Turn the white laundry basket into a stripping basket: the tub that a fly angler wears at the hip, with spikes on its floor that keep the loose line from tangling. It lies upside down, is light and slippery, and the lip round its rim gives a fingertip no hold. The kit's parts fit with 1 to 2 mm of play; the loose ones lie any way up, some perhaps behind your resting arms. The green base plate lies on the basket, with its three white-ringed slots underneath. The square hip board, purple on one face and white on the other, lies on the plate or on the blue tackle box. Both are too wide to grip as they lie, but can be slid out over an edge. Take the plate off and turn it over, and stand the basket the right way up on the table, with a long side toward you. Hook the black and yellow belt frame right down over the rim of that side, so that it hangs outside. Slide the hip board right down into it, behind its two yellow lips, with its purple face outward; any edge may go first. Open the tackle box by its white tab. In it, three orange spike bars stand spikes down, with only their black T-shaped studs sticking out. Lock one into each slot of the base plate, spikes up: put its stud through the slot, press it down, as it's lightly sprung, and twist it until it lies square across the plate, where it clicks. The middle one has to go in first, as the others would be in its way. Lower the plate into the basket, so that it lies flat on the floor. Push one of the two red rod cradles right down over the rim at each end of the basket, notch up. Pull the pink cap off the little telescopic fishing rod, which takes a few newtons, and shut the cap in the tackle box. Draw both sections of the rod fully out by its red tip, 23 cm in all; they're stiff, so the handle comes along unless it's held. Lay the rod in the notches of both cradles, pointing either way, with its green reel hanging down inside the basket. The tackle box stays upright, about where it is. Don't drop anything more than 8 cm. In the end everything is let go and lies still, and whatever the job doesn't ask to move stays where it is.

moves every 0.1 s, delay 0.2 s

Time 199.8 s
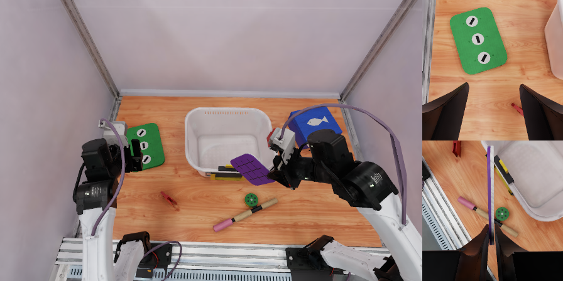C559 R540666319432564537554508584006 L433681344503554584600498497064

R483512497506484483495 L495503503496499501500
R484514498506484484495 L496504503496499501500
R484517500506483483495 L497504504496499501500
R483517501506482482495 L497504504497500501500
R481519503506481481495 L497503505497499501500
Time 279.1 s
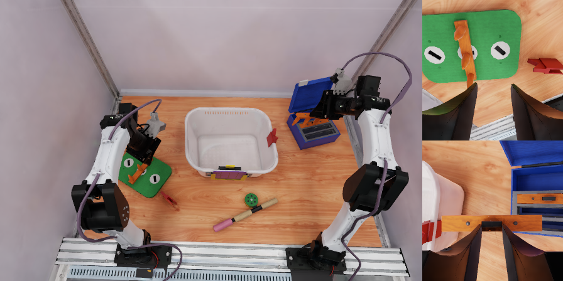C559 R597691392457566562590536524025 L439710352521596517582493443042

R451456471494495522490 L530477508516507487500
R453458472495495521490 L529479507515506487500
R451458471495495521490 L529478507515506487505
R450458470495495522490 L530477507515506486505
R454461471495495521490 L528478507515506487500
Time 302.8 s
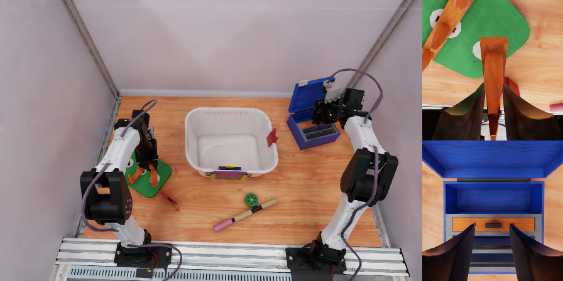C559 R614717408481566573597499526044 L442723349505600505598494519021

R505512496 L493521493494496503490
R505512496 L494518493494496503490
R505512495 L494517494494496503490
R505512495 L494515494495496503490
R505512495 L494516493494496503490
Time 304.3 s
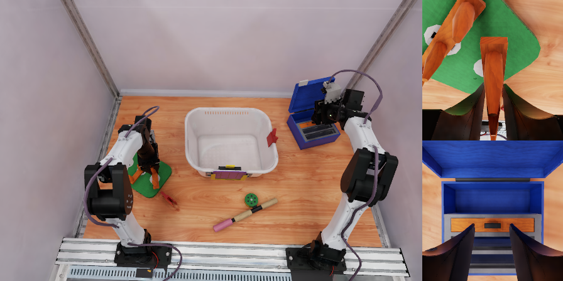C559 R614718408481566573597499525044 L441732350504600505598495520021

R500504499 L495506491493497502490
R500503499 L495506491494497502490
R500504499 L495506491494497502490
R500504499 L495505491494497503490
R499504499 L495505490494497503490
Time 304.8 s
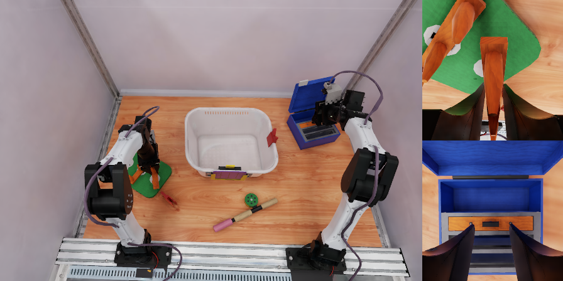C559 R615718407482566573597499525044 L441732350504600505598495520021

R499504499 L495505490494497502490
R500504499 L495505490494497502490
R500504498 L495505490494497502490
R500504498 L495505490494497502490
R500504499 L495505490494497502490
R500503499 L495505491494497502490
R500503499 L495504491494497502490
R499503499 L496504491494497502490
R499503499 L497502492495498502490
R499503499 L498502492495498502490
R500503499 L498502492495498501490
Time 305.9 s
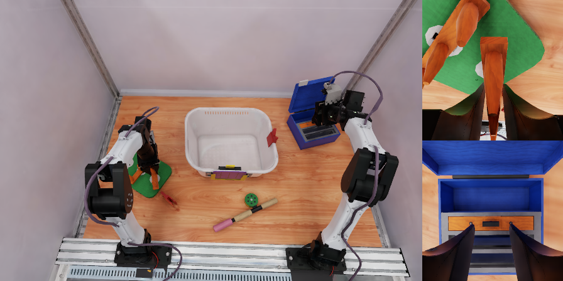C559 R615719407482566573597499525044 L441733350503600504598496521021

R500503499 L498502492495498501490
R500503499 L498502492495499501490
R500503499 L497504493495499501490
R499503499 L496506494496499501490
R499502499 L495508495496499502490
R499502499 L495509496496499502490
L496510498497499502490
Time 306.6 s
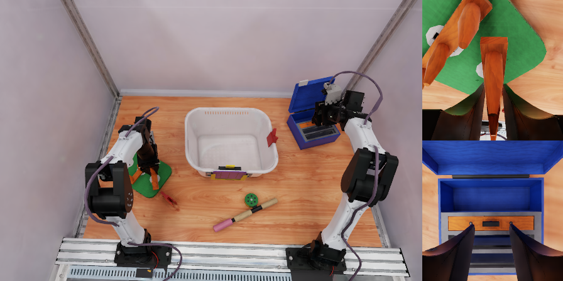C559 R615719407482566572597499525044 L440734349502600503597497522021

L497511500
L497510500
L498510501
L498511500
L498512499
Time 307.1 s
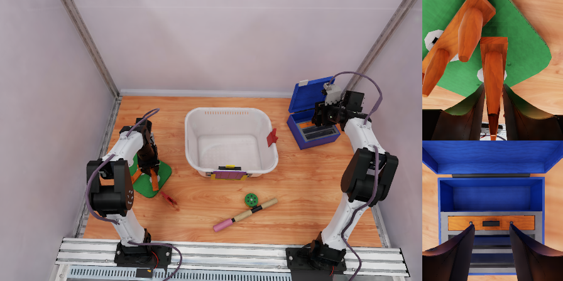C559 R615719407482567572597500525044 L440736349502600502597498522021

L498512498
L498512498
L500500500500500500490
hold
L500499500
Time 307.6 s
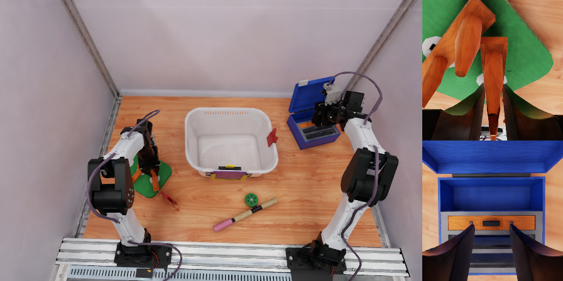C559 R615719407481567572597500525044 L440738350502600502597498522021

hold
L499498500
L499497500
L499496500
L499495500
L499494500
L499494500
L499494499
L499494497
L499494496
L499494494
L499494493499500501490
L499494492
L499494491
L499496490499499502490
L499496490
L500498491
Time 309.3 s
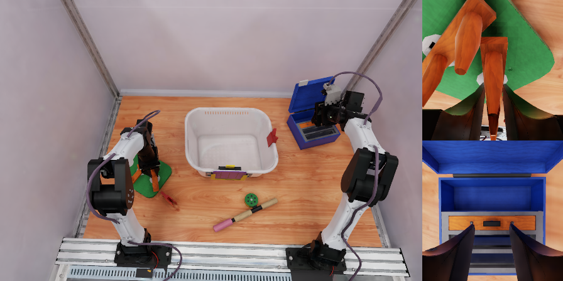C559 R615719407481567572597500525044 L440739349502600502597498522021

L500498491
L500498490
L499498488
L499498487497499502490
L499498487497499502490
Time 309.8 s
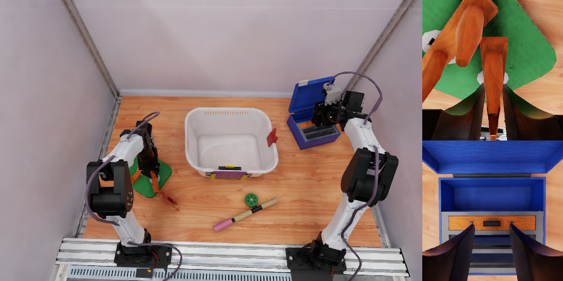C559 R615719407481567572597500525044 L440739348502600503597498523022

L500498489497499502490
L500498492
L500498494
L500500500500500500490
L500500500
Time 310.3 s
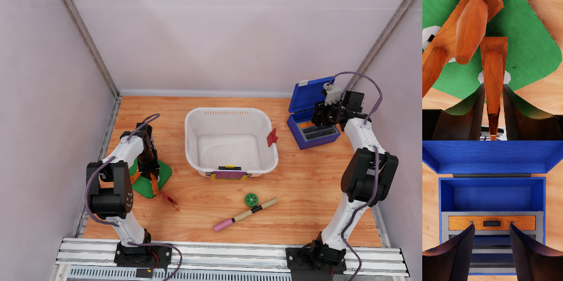C559 R615719407481567572597500525044 L440739346501600502597499523021

hold
hold
hold
hold
hold
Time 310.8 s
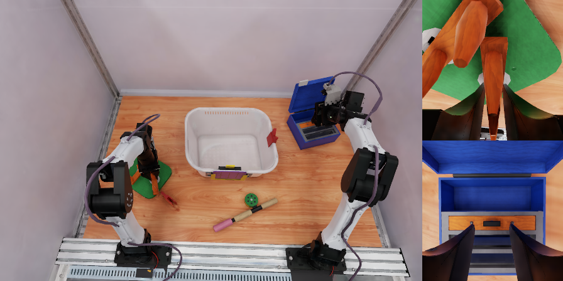C559 R615719407481567572597500525044 L440740346501600502597499523021

hold
L500503497
L500507495498500501490
L500510493
L499511493
L499510494
L499510494
L499510494
L500510494497508501490
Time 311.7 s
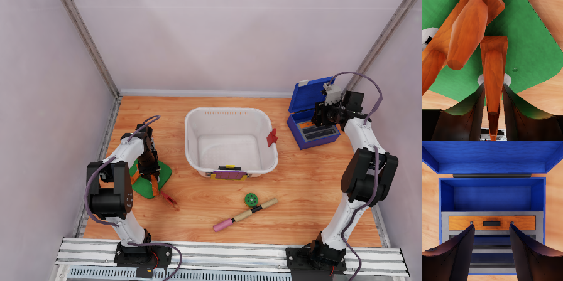C559 R615719407481567572597500525044 L440741346501600502597499523021

L500510494497516501490
L500510494497524501490
L499509494498530502490
L499509494498533502490
L499508493497534502490
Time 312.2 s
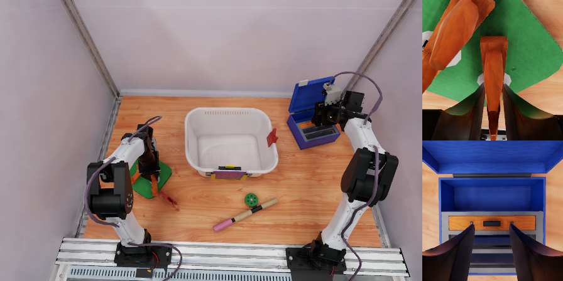C559 R615719407481567572597500525044 L440741346501600503599498514021

L499507493497534502490
L499506493497534502490
L499505493497534502490
L499504493497534502490
L499503493497533502490
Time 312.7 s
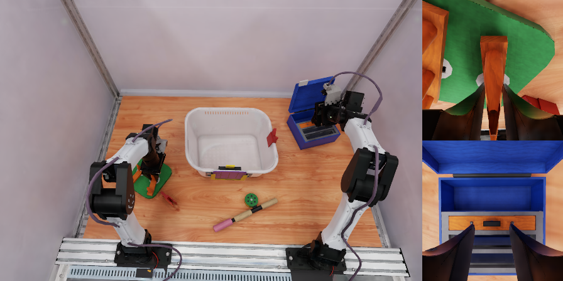C559 R615719407481567572597500525044 L441741346501600503598499479021

L499502493498532502490
L499502493498524502490
L498502492498516501490
L498502493497509501490
L498503492497506501490
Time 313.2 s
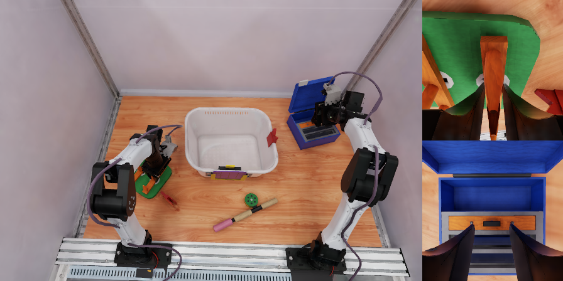C559 R615719407481567572597500525044 L441741346501600503586500449021

L498502492497504501490
L498502492497504501490
L499502492497504501490
L499502492497503501490
L499502492497503501490
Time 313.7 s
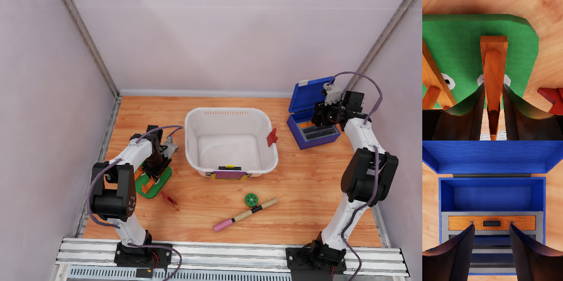C559 R615719407481567572597500525044 L441741346501600503584500445021

L499502492497503501490
L499502492497503501490
L498502492497503501490
L499502492497503501490
R500502500 L499502492497503501490
R500506500 L499502492497503501490
R500507499 L499502492497503501490
R500509499 L499502492497503501490
R501509499 L499502492497502501490
R501508500 L499502492497502501490
R501509501 L499502493497502501490
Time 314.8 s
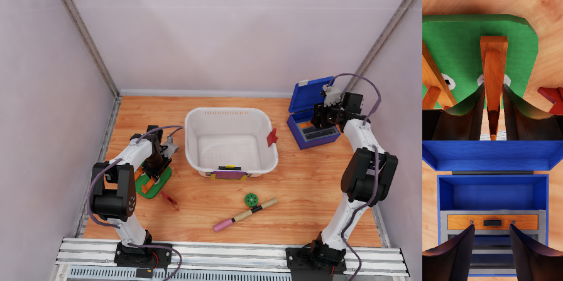C559 R615721406481567572597500525044 L441741346501600503583500444021

R501509501 L499502493498502501490
R501509502 L499503493498502501490
R500510500 L499503493
R500510500 L499503494497501501490
R500509499 L499503493497501501490
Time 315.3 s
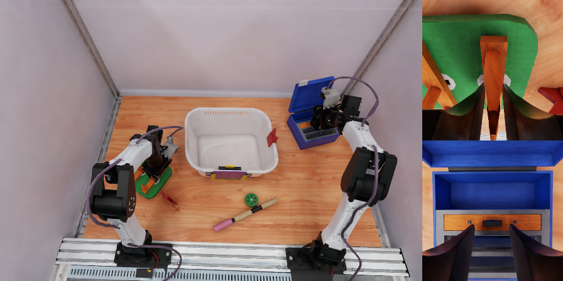C559 R615724406481567572597500525044 L441741346501600503583501444021

R500508499 L499502493497501501490
R500510497 L499502494
R500511495 L499503494
R500500500500500500500 L499503494
R500500500500500500500 L499503494
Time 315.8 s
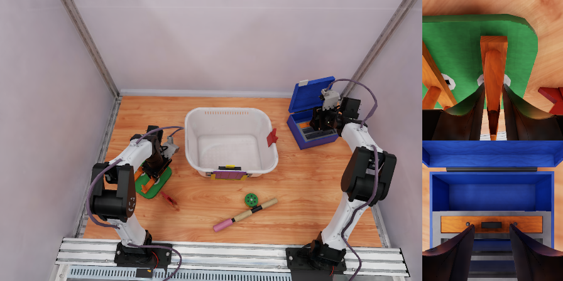C559 R615726407481565574597500526044 L441741346501600503583501444021

L499502494
L499502494
R501501499499501500460 L499501496498500500518
R501501499499501500460 L500500498499499500518
R501501499499501500470 L500487498499499500517
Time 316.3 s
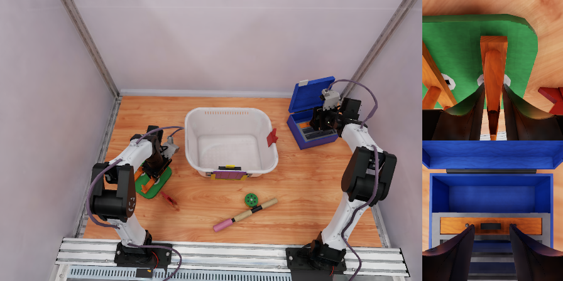C559 R615726407480564575597500526038 L441741346501600503583501444021

R501501499499500499476 L501472501
R501489499499500499476 L501454504
R501477498499500499476 L501439508503499499500
R501463498 L505436508506500497500
R501449499 L508441504507500495500
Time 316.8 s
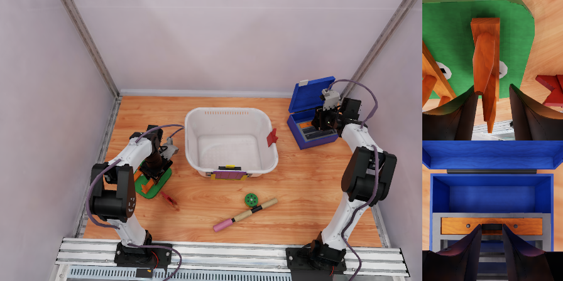C559 R615726407480564574597500526025 L440736344500600498582499443038

R499440498500500500490 L515454499508502492500
R497435497 L521464499509503488500
R486437492499500505490 L525470501511504486500
R475440487497499509490 L526473505512504485500
R467444484496498513490 L525477506511504486500
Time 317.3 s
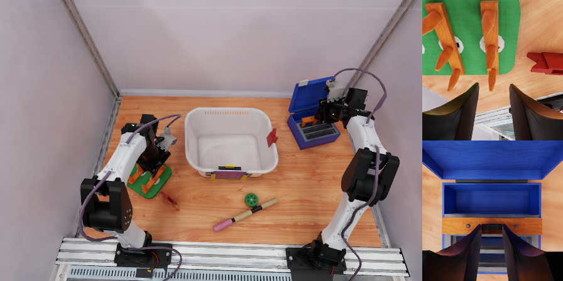C559 R615714408479565573597502526025 L442720344504600506582500443038

R458445482496497516490 L525480506510504487505
R452445481495496517490 L524482507510504487505
R450444481495496518490 L524482507511504487500
R449443481495496519490 L524481508512504486500
R449448480495496520490 L525479509513504486500
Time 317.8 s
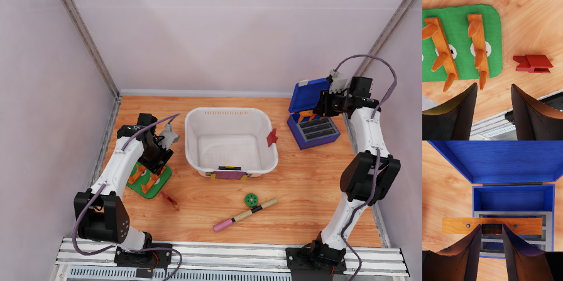C559 R607702406471567569595516525025 L447714344515598514580497440042

R450455478493496520490 L525479511513504486500
R449459478492496521490 L526479511513504486500
R448459478492495521490 L526479511514504486500
R449462479492495521490 L526478510513504486500
R449466479491495521490 L527476511514504485500
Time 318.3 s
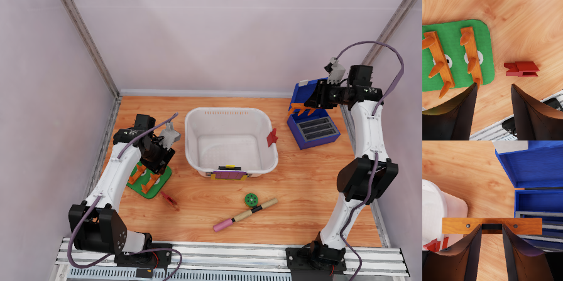C559 R593687402456563565590535526025 L452710344525594522577494437042

R449469478490495521490 L528475512514504484500
R451471479490496520490 L528476511514504484500
R450471478490496521490 L528475510514504484506
R449469477491496521490 L529474511514504484506
R453468478493496520490 L528474511514504484500
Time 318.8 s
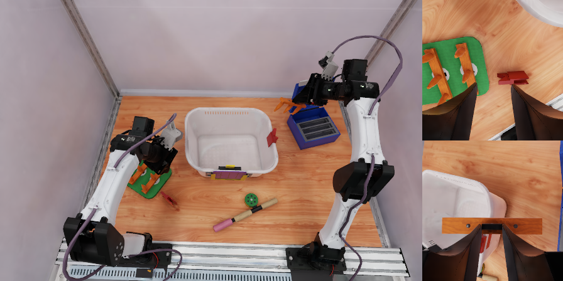C559 R577677397442557558579556525025 L458705344535589530574493433043

R452467475494495521490 L529473511514504483500
R451461472496495521490 L529472511514504483500
R455457473498496520490 L528472510513503484500
R453453471500496521490 L529470511514504483500
R452454471501495522490 L529469510514504482500
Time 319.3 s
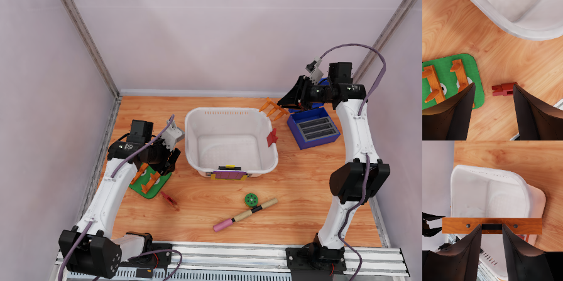C559 R562676392429551549565575515025 L463701344546581537570493429047

R460461474501496519490 L526472510513504484500
R465463478502496517490 L527469510514504483500
R470465480503496515490 L530467510515505483500
R466468475501496517490 L531465509515505481505
R460469468500495519490 L532462509516506481505
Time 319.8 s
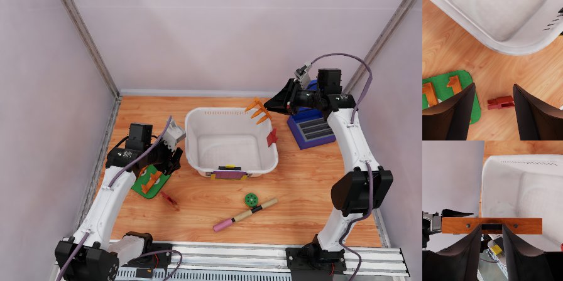C559 R548671386420539545548587511025 L469697345556571543567492426047

R464469470502495517490 L527465509514505483500
R464468469503495518490 L527466509514505484500
R465468469503496520490 L527466508514505484500
R466473468502497519490 L526467507513505484500
R464475464501496520490 L526464506514506483500
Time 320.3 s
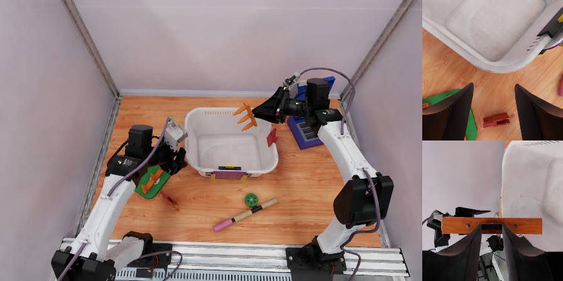C559 R537671378413528541532594504025 L476692345565559548564493423052

R465474464502497521490 L526461506515506483500
R469476466503498520490 L526462505515506483500
R473476469504499519490 L529459505516507482500
R476475473505500518490 L530457505517507481500
R485473482506501514490 L531454505518507480500
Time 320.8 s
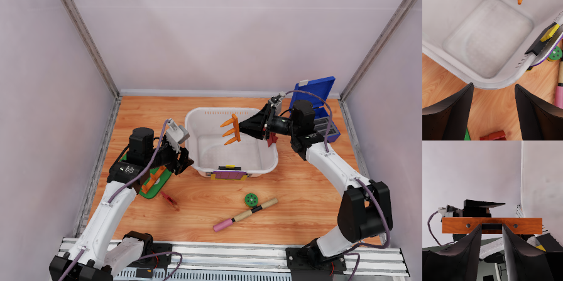C559 R524675365408514536513599496025 L481687346573546551560493420052

R492470489507502510490 L531453504519507480500
R498468495508502507490 L529451504519507480500
R500472496508502505490 L527452503519507481500
R500476495507501504490 L522455502517506484500
R500478494506501503490 L519458501515506486500
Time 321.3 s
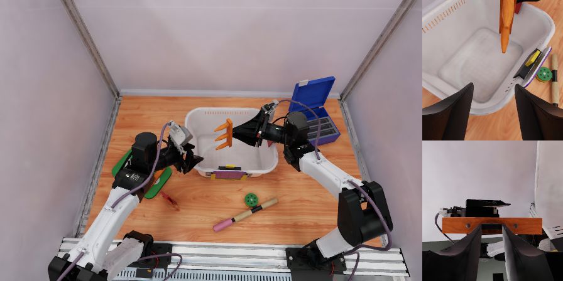C559 R519674361406504535503600495025 L490682347581528552556494417052

R500479494506501503490 L516460500514506487500
R500480494506501503490 L515462499513505487500
R500480494506501503490 L514466498511505488500
R500480494506501503490 L514467497511505489500
R500481494506501503490 L513467498511505489500
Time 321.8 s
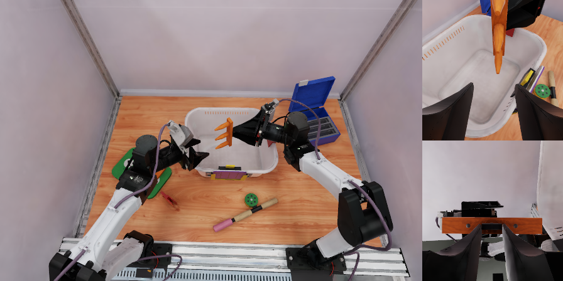C559 R519673361406503535502600496025 L494676348584514552553497415052

R500481494505501502490 L512470498510505490500
R500482494505501502490 L509473498508504492500
R500482494505501502490 L508476498507504493500
R500482494505501502490 L507479498506503494500
R500482494505501502490 L506480498505503495500
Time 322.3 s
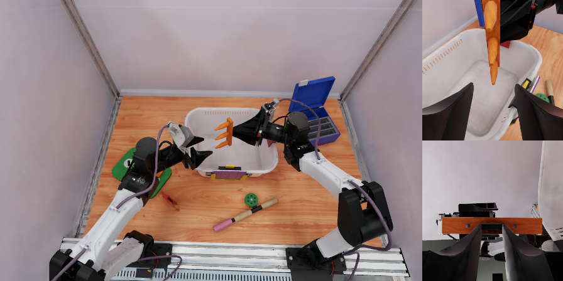C559 R519673361406503535501600496025 L497672348586506551551499414052

R500482494505501502490 L506482498505503495500
R500482494505501502490 L505482499505503495500
R500484495505501502490 L505482499504503495500
R499489496503501501490 L505482499504503495500
R498496499 L505483499504503495500
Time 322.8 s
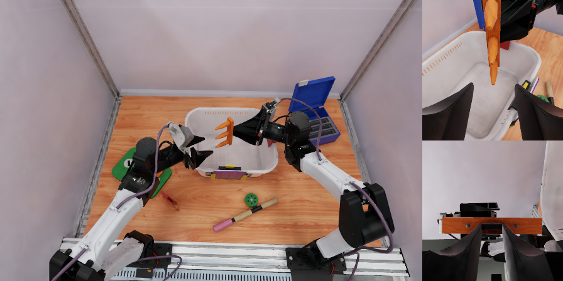C559 R519670360407501536501600499025 L497672347586505551551500414052

R498501501 L505483499504503495500
R498502501 L505483499504503495500
R498502501 L505483499504503495500
R498502501 L505483499505503495500
R498502500 L505483499505503495500
R498502500 L504484499504503496500
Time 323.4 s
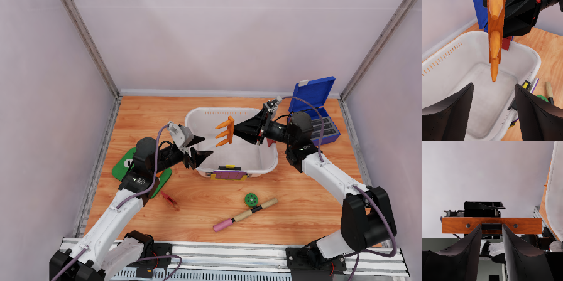C559 R519668360407499537500600501025 L497671347586505551551499414052

R499501500 L504487499503503497500
R499502501 L504488499503502497500
L504488499503502497500
R499502501 L503488499503502497500
L503488499503502497500
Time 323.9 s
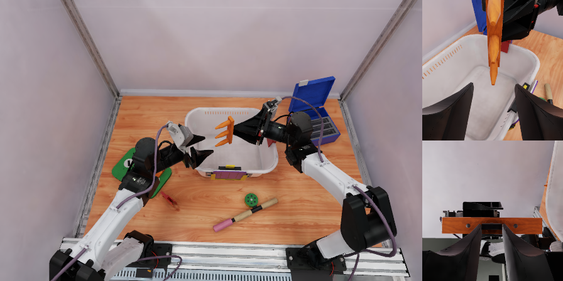C559 R519668360407499537500600501025 L498670347586503550550500414052

R499502501 L503488499503502497500
L504488499503502497500
L503488499503502497500
L503488499503502497500
L503489499503502498500
L503490499503502498500
L503490499503502498500
L512488506503502497500
L521487512504502497500
L529485518504502496500
L528478521505500495500
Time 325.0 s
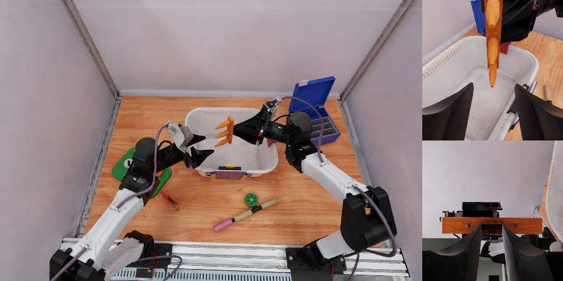C559 R519668360407499537500600501025 L499671347587503549549499413052

L521470520508499494500
L516468518509498494500
L514469515508498495500
L510472512507498495500
L510475511506498495500
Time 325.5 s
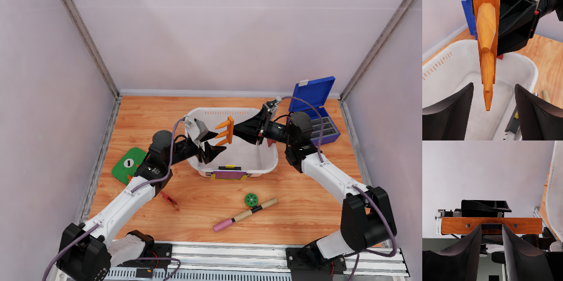C559 R519668360407499537500600501025 L509672352589503545545498411052

L508476510506497496500
L509477510505498496500
L509476510505498496500
L509477510505498496500
L509478510505498496500
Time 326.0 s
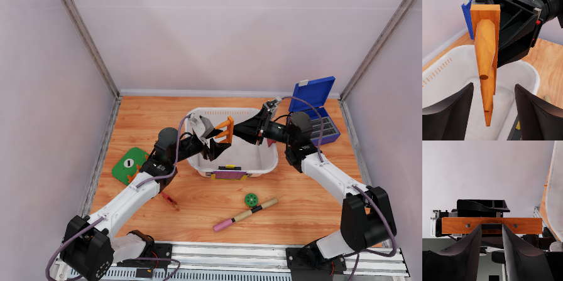C559 R519668360407500537500600501025 L512671354589503545545499411052

L508478509506498496500
L505477508506498496500
L502476506506498496500
L502476506506498495500
L502476505506498496500
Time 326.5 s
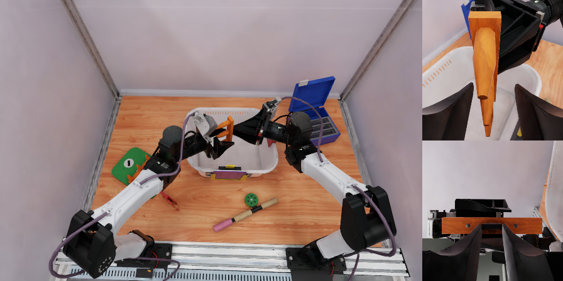C559 R519669360407500537500600501025 L515672355589503546546498411052

L502477505506498496500
L502478505505499496500
L501478505505499496500
L501477505505499496500
L501478505505499496500
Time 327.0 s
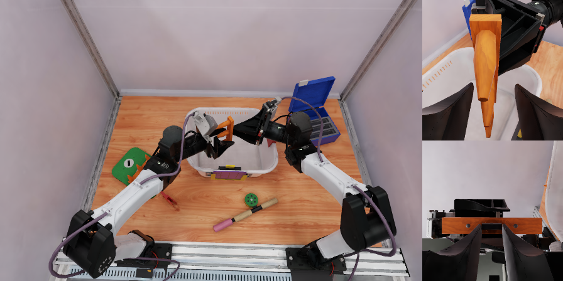C559 R519669360407500537500600501025 L515671356589503546546499411052

L501478505505498496500
L501478505505498496500
L501478505505498496500
L501478505505499496500
L501478505505499496500
L501480504505499496500
L501484504504499497500
L501486503503499497500
L501487503503499497500
L501487503503499498500
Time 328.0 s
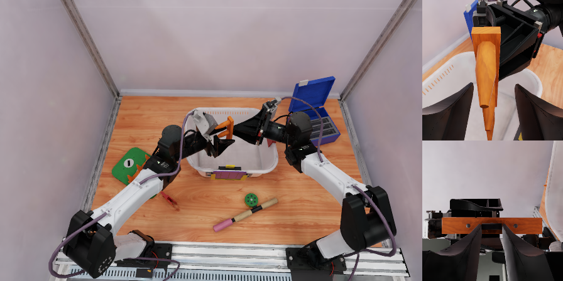C559 R519669360407500537500600501025 L515669356589500546546500411052

L501487503503499498500
L501488503503499498500
L501488503503499498500
L501488503503499498500
L501488503503499498500
L501488503503499498500
L501488503503499498500
L501491502
L500496501
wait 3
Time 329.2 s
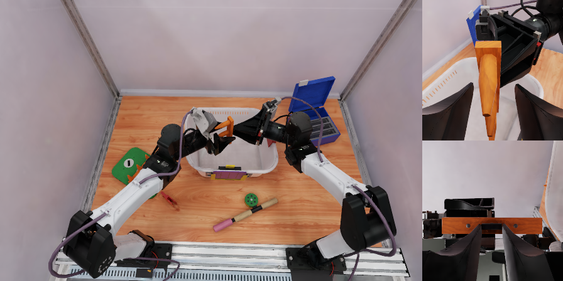C559 R519669360407500537500600501025 L515666357588497547547502412052

L499500503500500500494
L499500505500500500494
L499500505499500500489
L499500503500500500493
hold
L499498501
L499499501
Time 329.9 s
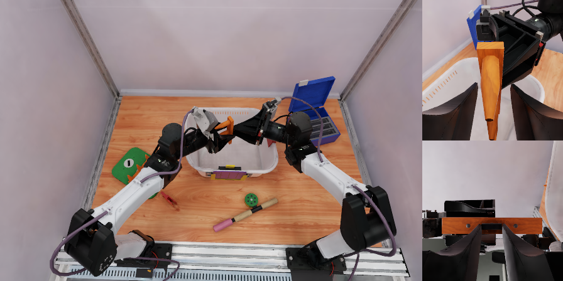C559 R519669360407500537500600501025 L516666358588498547547501412041

L498499501
L498499501500500500460
L498499501500500500460
L499499501500500500475
L499499500500501500480
L499499500500501500480
